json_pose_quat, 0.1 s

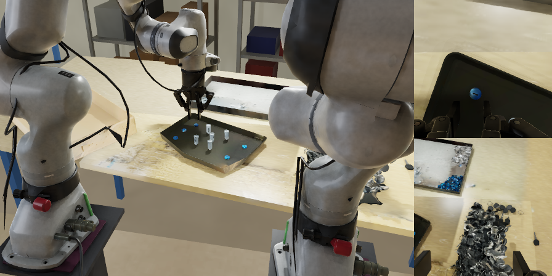R 355 -352 400, 49 -1 -87, 3 -100 3, 88. L 537 98 46, -2 -1 -100, 0 -100 1, 29. Camera -644 -195 684, 84 18 -51, 20 -98 0
{"right": {"position": [0.355, -0.352, 0.400], "rotation": [0.009, 0.967, 0.018, 0.254], "gripper": 0.088}, "left": {"position": [0.537, 0.098, 0.046], "rotation": [0.007, 1.000, -0.002, -0.012], "gripper": 0.029}}

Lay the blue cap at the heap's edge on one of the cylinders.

{"left": {"position": [0.549, 0.096, 0.031], "rotation": [0.001, 1.000, -0.001, -0.003]}}
